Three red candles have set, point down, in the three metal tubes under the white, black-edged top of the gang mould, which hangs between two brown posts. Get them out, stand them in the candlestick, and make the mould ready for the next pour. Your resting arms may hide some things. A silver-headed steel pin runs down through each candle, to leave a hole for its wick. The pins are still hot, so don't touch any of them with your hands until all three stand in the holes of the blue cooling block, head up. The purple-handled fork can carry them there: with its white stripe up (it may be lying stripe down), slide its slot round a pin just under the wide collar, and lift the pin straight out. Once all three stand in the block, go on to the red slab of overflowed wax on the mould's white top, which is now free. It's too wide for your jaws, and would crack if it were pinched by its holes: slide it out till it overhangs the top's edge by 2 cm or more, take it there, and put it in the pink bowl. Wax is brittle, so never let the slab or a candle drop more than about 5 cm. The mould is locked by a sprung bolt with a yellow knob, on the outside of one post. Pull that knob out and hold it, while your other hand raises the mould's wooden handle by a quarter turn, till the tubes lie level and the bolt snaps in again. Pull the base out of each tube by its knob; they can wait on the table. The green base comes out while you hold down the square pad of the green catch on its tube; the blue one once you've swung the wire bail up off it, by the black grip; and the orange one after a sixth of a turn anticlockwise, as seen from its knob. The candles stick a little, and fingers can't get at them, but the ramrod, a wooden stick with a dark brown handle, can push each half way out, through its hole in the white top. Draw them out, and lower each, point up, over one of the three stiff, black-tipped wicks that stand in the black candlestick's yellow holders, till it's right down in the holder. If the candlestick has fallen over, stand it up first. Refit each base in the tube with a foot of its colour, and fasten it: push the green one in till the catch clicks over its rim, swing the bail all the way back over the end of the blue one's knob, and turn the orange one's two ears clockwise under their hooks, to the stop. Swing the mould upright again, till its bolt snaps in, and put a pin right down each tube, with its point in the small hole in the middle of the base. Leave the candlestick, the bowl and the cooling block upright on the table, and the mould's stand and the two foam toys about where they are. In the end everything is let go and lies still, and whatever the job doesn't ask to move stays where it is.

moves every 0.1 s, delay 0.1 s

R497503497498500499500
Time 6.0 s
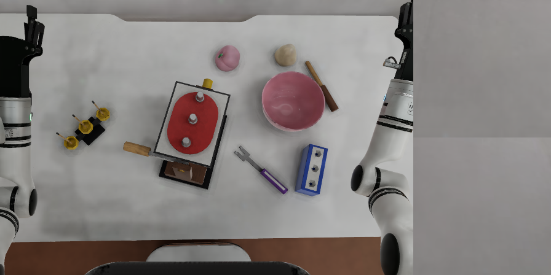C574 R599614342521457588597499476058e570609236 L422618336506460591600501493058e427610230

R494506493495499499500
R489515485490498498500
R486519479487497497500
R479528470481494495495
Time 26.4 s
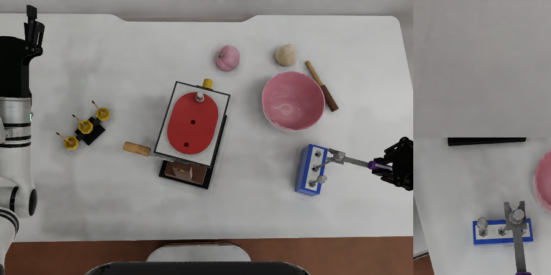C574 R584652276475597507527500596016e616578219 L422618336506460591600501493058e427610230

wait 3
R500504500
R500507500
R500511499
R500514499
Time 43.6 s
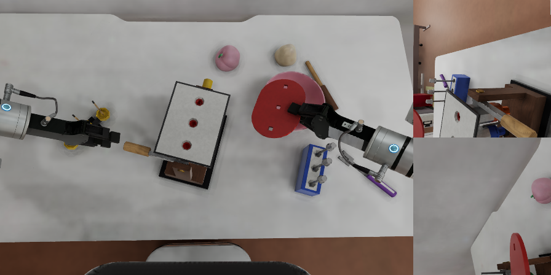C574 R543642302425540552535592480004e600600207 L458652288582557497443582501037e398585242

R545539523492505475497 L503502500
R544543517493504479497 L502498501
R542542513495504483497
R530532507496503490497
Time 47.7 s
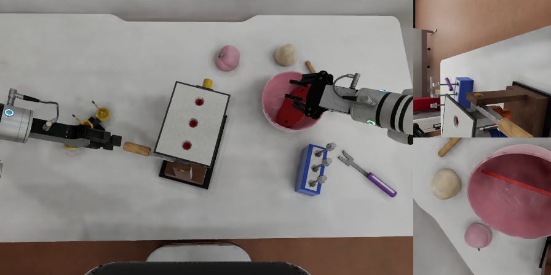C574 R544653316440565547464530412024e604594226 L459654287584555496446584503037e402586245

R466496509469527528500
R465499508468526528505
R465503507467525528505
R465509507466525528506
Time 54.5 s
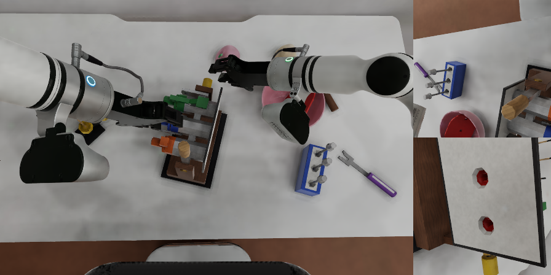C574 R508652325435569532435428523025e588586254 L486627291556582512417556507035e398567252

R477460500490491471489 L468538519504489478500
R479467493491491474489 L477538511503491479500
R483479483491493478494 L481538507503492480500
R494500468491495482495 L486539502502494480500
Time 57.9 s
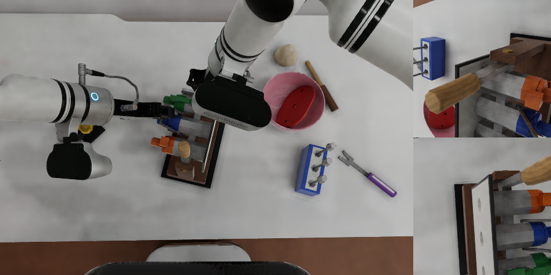C574 R502644308480598505405479523000e562561274 L485646300555581521416552516026e400581247

L521491497500507516500
L518493498500505510500
L509498499500502505500
L505498500
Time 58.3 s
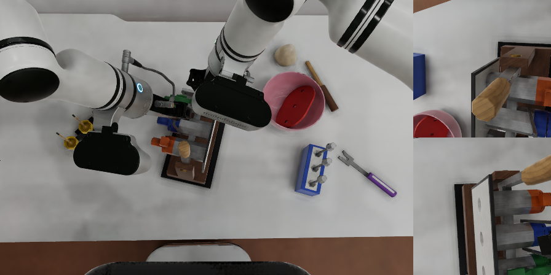C574 R502644308480598505405479523000e562561274 L490644299538591517408535521026e412572262

hold
hold
hold
L498492498
L494484496
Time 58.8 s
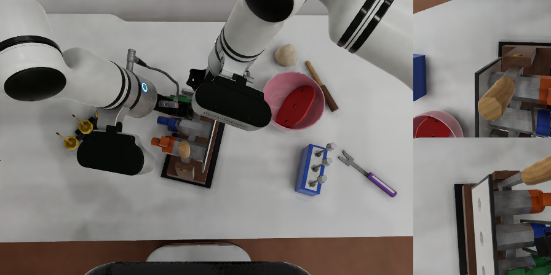C574 R502644308480598505405479523000e562561274 L492643299537591517408533522026e413572263

L490480499499495498500
L488481502497491496500
L485486508492482490500
L483491513488473484500
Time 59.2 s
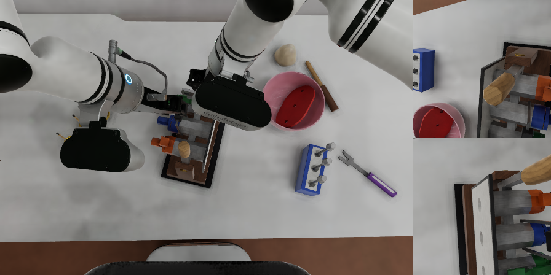C574 R502644308480598505405479523000e562561274 L488635298541590517409539512026e408569261

L479503516483467481500
L478512516479465480500
L477524517477465479500
L480531517477466478500
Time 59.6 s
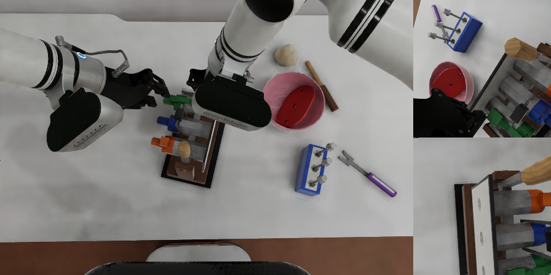C574 R502644308480598505405479523000e562561274 L481636305556581518428558461026e401576252

L480539515477468479500
L483541514478471480500
L488533509483479485500
L493524506488486490500
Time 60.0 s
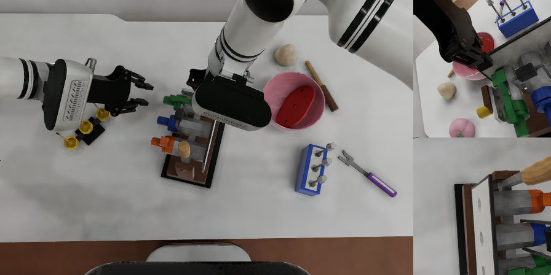C574 R502644308480598505405479523000e562561274 L474649311568570521466556424026e401587244

L499511503494494495500
L500504500
L502498500
hold
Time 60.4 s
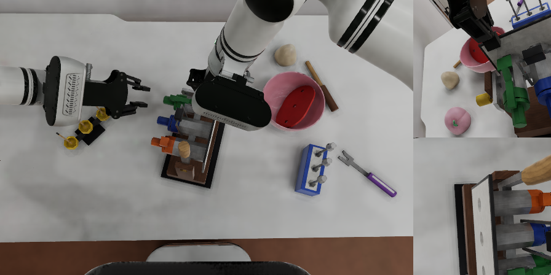C574 R502644308480598505405479523000e562561274 L472655312571566522480550416026e404590243

hold
R498505500 L508503500
R495511501500499500500 L516506500
R496514501 L525510499
R497513500 L529511499
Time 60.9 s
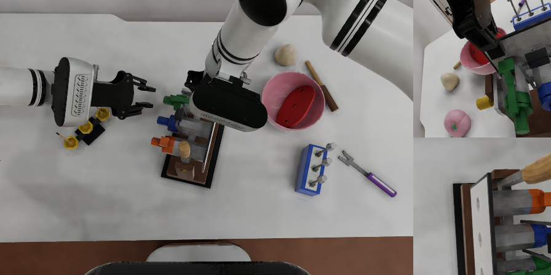C574 R501646308480598505405479523000e561562274 L475656312571566522480550415026e405591243

R499511500 L526509499
R500511500 L520507500
R501510500 L510504500500500500474
R501509499 L505502499500500500474
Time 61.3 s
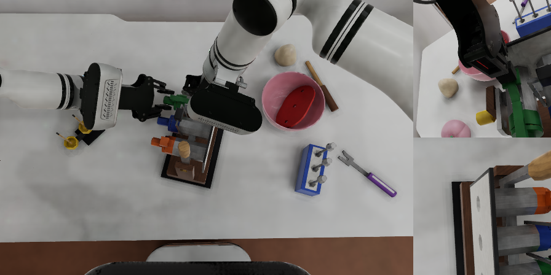C574 R500651308480598505405479523000e560565274 L484660313571566523480550416022e410594245

R501505500 L501501499500500500484
R501503500 L501500499500500500484
R501502499 L501500499500500500484
R502501499
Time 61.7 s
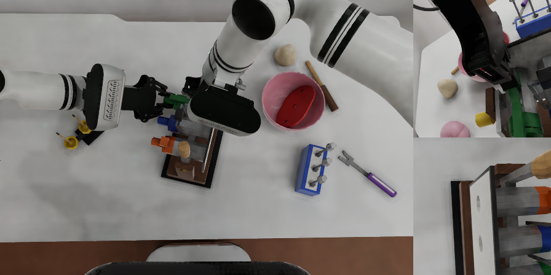C574 R500653308479598505405479523000e560566273 L485660313571566523480550416017e410594245

R502501499
R502501499
R502501499
R502501499
R502501500 L495500501
R501501500 L489500503
L478501505
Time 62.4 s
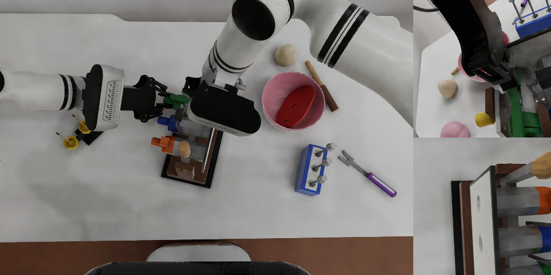C574 R500653308479598505405479522000e560566273 L485660312571566523480550416017e410594245

L472501507
R502501499 L474504505508503504490
L480506505516507507490
R504490499 L483512501525514513490
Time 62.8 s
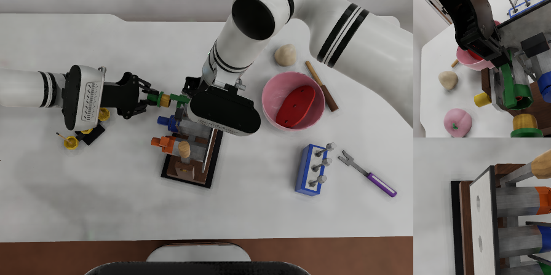C574 R500653308479598505405479523000e559566273 L476661314571567524477554419017e408593244

R506479499 L484516501533519519490
R514471508500500500514 L487518498536521523490
R521468518501500500505 L489518499536521525490
R528476523501507502500 L493516500535522526490
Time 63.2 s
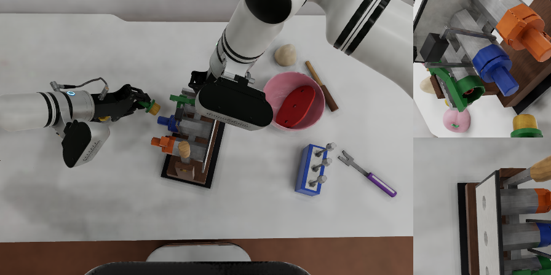C574 R504645309480598504405480522004e563562274 L470668315559571539438571466017e405597234

R532485523501512503500 L494515501535523526490
R548499522501528507507 L498514501534523527490
R558507521501542511508 L499516502533521528490
R567515518502547511508 L504514502529519528490
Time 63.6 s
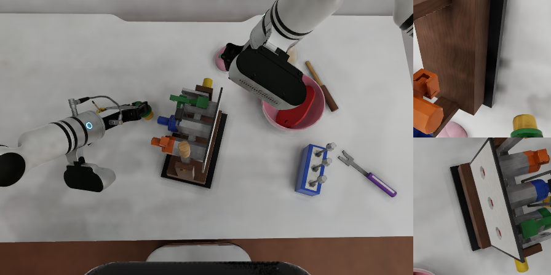C574 R515641317476597510413474542002e574560272 L467674315548569554414547517017e404601225

R564516515502549512500 L504514502524516527490
R562518512502548512507 L505516501514510517490
R562519512503548512505 L503520500507505508490
R559521510501544517507e533529453 L500519500503502504490
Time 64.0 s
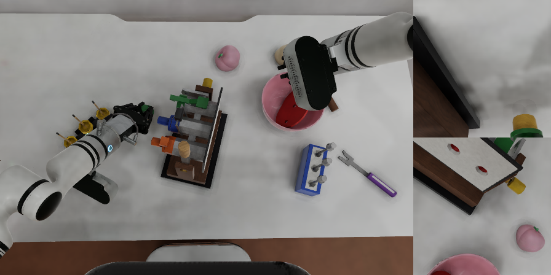C574 R544649324475591533476461589012e599568256 L469681316539564567412503548017e413607217

R558522508501541523505e527534448 L500516501
R559528506500543527507 L500508502500500500514
R557531503500543528505 L499502501500500500512
R553538499500543528507 L498499501500500500510
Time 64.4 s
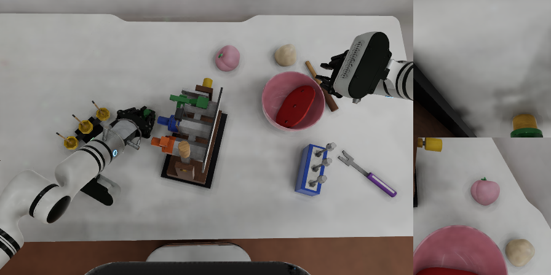C574 R567658328471581550543464583020e608580237 L469687315538564567413501549021e415608219

R550544495500542527505 L498500500
R535550487500533522506 L498500501
R522552483500523516500
R506541484499513510500
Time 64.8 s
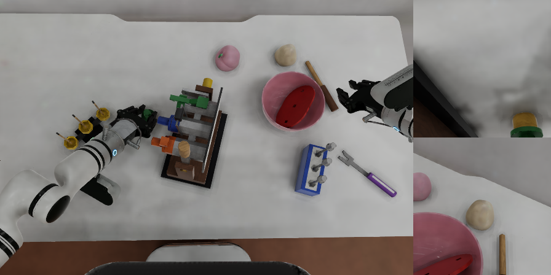C574 R584676325475572565586485549028e604594223 L469686316538563567413501549027e414608219

R500528488499507505500 L498501500
R498511496
R500503499
R501498502
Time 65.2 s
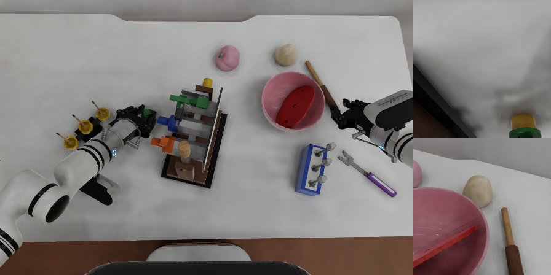C574 R585686321476571566590492542029e598601220 L469687316538564567413501549027e414608219

R501498502
R501499502
R501499501
hold
hold
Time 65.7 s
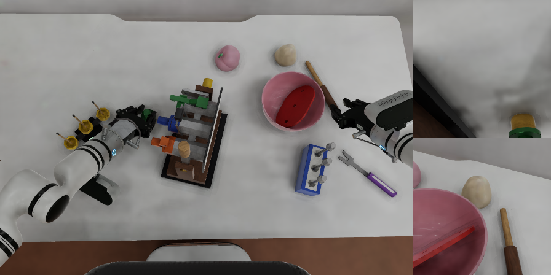C574 R585686321476571566591492541029e598601220 L469687316538564567413501549027e414608218

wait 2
R498504506 L497490495
R495508512 L494480490
R491512519 L487467480491494492500
R489514522 L481460472482489485500
R489512518 L479456470475484482500
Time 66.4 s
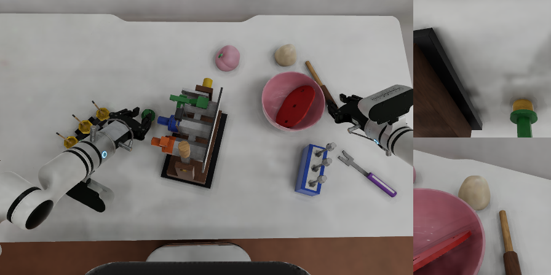C574 R584690326477571567591491541029e594603226 L467677310540566563411513543027e407604215

R490509514 L478457470468480481500
R495505508500501501471 L487462475465479480500
R496501504500501501471 L492468482465479480500
R498500501500500500483 L498476489465478479500
